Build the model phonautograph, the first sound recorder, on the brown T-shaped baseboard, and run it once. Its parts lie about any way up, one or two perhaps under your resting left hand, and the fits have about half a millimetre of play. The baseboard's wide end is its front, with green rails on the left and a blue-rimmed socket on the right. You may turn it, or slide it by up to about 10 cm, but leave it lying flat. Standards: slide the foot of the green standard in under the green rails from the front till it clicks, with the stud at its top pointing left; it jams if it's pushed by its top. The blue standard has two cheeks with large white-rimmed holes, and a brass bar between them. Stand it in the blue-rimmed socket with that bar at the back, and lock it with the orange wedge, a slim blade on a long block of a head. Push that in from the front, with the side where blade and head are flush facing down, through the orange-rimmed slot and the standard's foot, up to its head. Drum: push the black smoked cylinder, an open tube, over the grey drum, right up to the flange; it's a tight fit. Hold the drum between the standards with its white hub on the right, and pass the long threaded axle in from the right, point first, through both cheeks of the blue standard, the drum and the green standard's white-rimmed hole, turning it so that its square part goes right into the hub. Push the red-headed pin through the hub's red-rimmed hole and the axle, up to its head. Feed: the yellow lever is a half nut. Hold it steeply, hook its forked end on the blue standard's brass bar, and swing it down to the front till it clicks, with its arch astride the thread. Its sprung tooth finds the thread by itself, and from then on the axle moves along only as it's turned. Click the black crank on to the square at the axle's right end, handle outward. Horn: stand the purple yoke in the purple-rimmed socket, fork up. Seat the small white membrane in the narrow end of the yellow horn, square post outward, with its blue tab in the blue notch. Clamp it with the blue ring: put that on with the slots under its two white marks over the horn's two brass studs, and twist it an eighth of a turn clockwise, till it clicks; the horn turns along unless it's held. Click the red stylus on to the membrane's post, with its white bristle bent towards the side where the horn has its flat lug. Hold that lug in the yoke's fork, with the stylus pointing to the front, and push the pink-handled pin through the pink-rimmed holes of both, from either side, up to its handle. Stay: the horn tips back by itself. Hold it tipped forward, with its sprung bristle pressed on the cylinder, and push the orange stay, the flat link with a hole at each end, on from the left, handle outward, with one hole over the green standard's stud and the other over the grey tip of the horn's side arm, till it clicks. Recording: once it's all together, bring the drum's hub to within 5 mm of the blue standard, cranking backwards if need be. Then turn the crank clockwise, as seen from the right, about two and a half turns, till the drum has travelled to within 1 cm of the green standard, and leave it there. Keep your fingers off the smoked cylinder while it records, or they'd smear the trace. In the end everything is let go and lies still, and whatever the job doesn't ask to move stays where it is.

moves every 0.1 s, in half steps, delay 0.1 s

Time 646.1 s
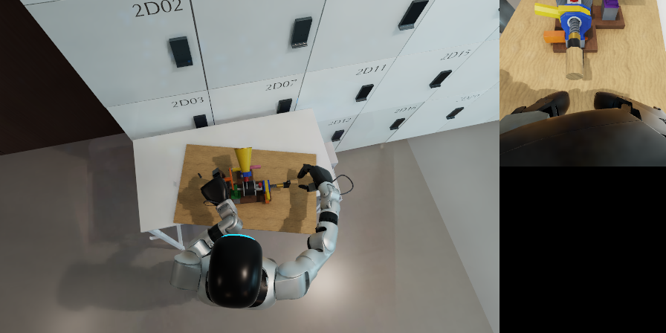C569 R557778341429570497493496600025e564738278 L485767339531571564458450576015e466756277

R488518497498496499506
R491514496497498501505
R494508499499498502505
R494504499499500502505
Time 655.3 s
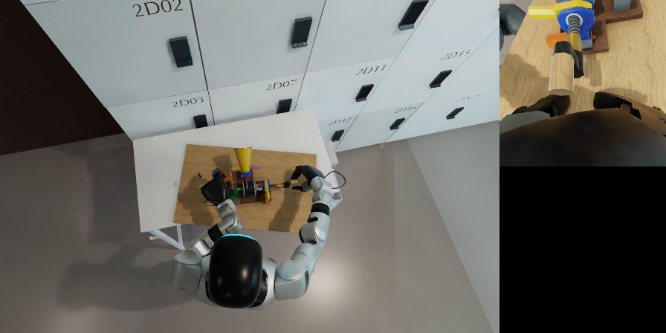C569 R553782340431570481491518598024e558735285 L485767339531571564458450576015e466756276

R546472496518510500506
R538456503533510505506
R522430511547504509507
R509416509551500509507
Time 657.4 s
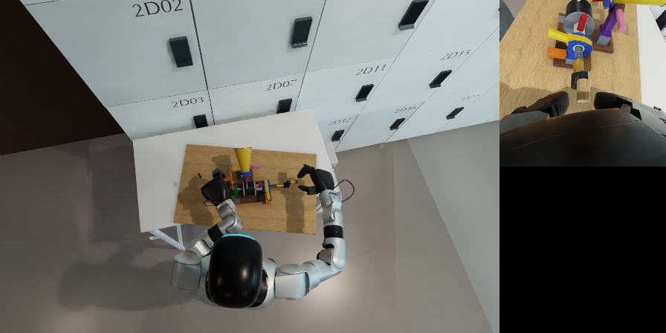C569 R555766337428568512490473596026e571739266 L485767339531571564458450576015e466756276

R502498501502500501505
R500500500500500500505
R500500500500500500505
R500500500500500500505
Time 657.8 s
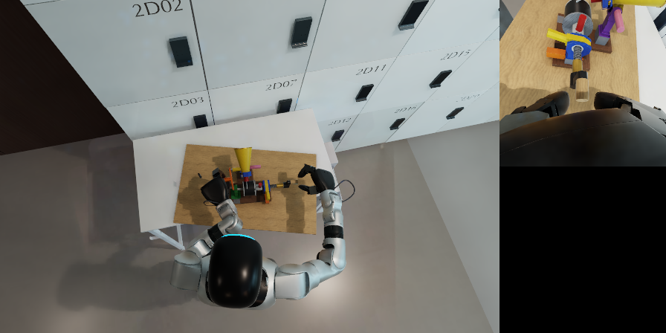C569 R555766337427568513491472596026e571739266 L485767339531571564458450576015e466756276

R500500500500500500505
R500500500500500500505
R490508502500500500505
R483516503500500500505
R481520502500500500505
R487516500499500497505
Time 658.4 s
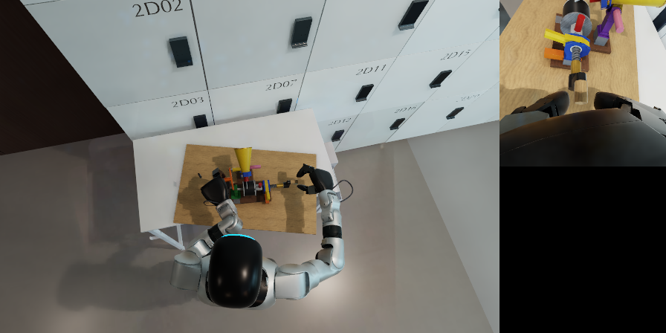C569 R554767338427567513491472596026e570740266 L485767339531571564458450576015e466756276

R489512499499500497505
R488512501500500500505
R487514500500500500505
R488516501500500500505
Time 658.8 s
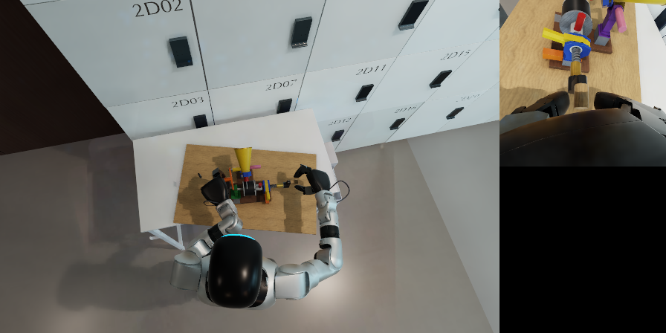C569 R552769338427567514492471595026e569741266 L485767339531571564458450576015e466756276

R488516501498500499505
R490512502498500499505
R496506500498500499505
R497502501501500498505
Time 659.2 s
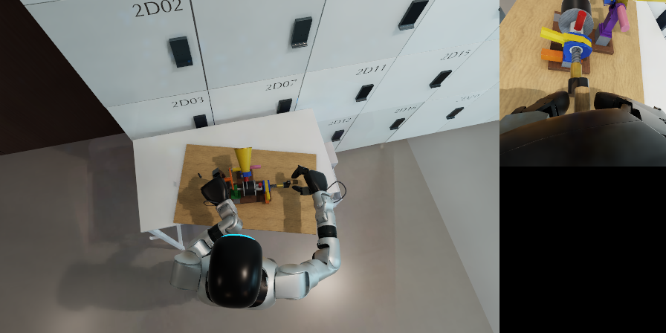C569 R550771338427567514492472596026e568742267 L485767339531571564458450576015e466756276

R497500501501498498505
R497502501501498498505
R498502499498498499505
R498500499500500500505
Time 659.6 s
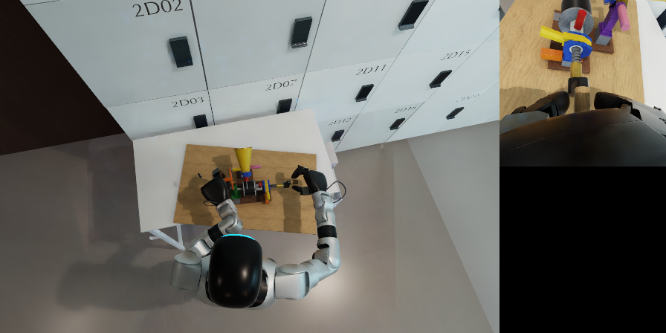C569 R550771338428568514492472595026e568742267 L485767339531571564458450576015e466756276

R498500499500500500505
R500500500500500500505
R502500501500500500505
R502500501500500500505
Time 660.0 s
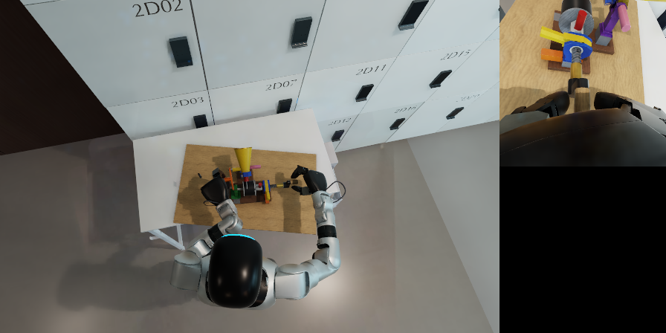C569 R550771338428568514492472596026e568742267 L485767339531571564458450576015e466756276

R500500500500500500473
R500500500500500500473
R500500500500500500482
R500500500500500500488
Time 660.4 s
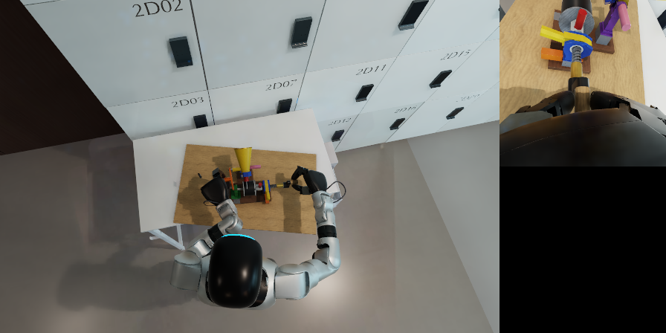C569 R550771338428568514492472596015e568742267 L485767339531571564458450576015e466756276

R500500500500500500488
R500500500500500500488
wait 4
R502502487
R503504475
R505510467
R505518467
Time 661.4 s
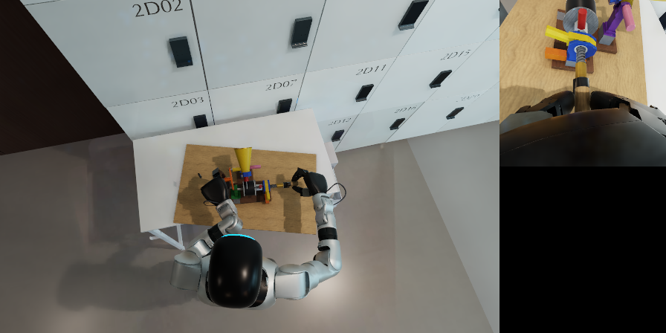C569 R550772336428568514491471595015e569743265 L485767339531571564458450576015e466756276

R504526473
R503532479
R503522488
R502524492
